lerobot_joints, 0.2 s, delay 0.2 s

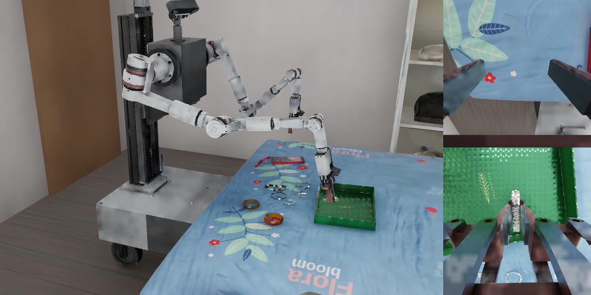R joints 165 -89 -98 -22 9 84 9, 826 -267 94, 23 3 -97, -11 -99 -6, 13. L joints -113 -85 103 -112 -12 135 -18, 511 412 120, -5 2 -100, -1 -100 -2, 78. Torso joints 331. Base. Head -26 50. Camera 1029 -1927 888, -35 87 -34, 93 37 0
{"right_j1.pos": 165.4, "right_j2.pos": -89.4, "right_j3.pos": -98.4, "right_j4.pos": -22.1, "right_j5.pos": 9.3, "right_j6.pos": 83.7, "right_j7.pos": 9.3, "right_grip.pos": 16, "left_j1.pos": -112.5, "left_j2.pos": -85.3, "left_j3.pos": 103.0, "left_j4.pos": -112.1, "left_j5.pos": -11.9, "left_j6.pos": 135.4, "left_j7.pos": -18.0, "left_grip.pos": 100, "t1.pos": 330.8, "forward.pos": 0.0, "left.pos": 0.0, "turn_left.pos": 0.0, "pan.pos": -26.4, "tilt.pos": 50.4}

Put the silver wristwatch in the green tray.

{"right_j1.pos": 164.6, "right_j2.pos": -89.4, "right_j3.pos": -98.2, "right_j4.pos": -22.8, "right_j5.pos": 9.2, "right_j6.pos": 83.2, "right_j7.pos": 9.3, "right_grip.pos": 0, "left_j1.pos": -112.5, "left_j2.pos": -85.3, "left_j3.pos": 103.0, "left_j4.pos": -112.1, "left_j5.pos": -11.9, "left_j6.pos": 135.4, "left_j7.pos": -18.0, "left_grip.pos": 100, "t1.pos": 330.8, "forward.pos": -0.2, "left.pos": -0.1, "turn_left.pos": 0.0, "pan.pos": -26.4, "tilt.pos": 50.3}
